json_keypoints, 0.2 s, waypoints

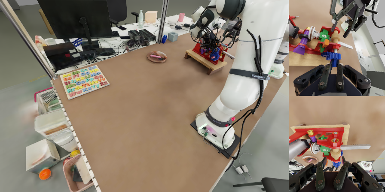R 329 -84 245, 7 51 -86, -99 11 -1, 61. L 340 34 212, -53 -49 -69, -82 9 57, 20. Camera 4 1086 669, 47 -45 -76, -62 -78 7
{"right": {"points": [321.3, -144.5, 348.1, 369.5, -88.2, 245.5, 289.4, -79.2, 244.5]}, "left": {"points": [403.7, 92.8, 294.9, 323.2, 36.2, 223.3, 356.1, 32.6, 200.4]}}

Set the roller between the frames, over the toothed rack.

{"right": {"points": [312.6, -170.6, 366.7, 359.7, -115.2, 263.2, 280.5, -106.1, 262.7]}, "left": {"points": [403.7, 92.6, 294.9, 331.5, 35.1, 217.6, 347.9, 33.3, 206.2]}}
